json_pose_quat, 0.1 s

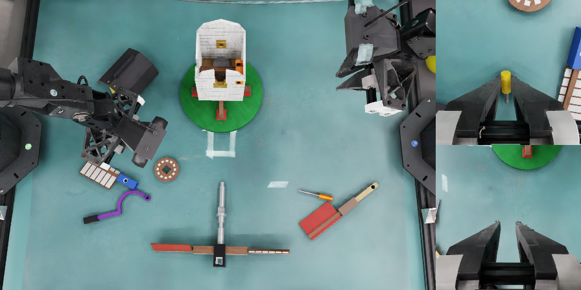R 78 -205 186, 0 48 -88, 100 0 0, 16. L 16 191 18, -5 -11 -99, -91 42 0, 10. Camera -165 -11 786, 22 2 -98, 1 -100 -2
{"right": {"position": [0.078, -0.205, 0.186], "rotation": [0.174, -0.686, -0.685, -0.175], "gripper": 0.016}, "left": {"position": [0.016, 0.191, 0.018], "rotation": [0.052, 0.536, -0.842, 0.033], "gripper": 0.010}}

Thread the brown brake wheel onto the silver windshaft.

{"right": {"position": [0.078, -0.204, 0.186]}, "left": {"rotation": [0.053, 0.535, -0.842, 0.033], "gripper": 0.023}}
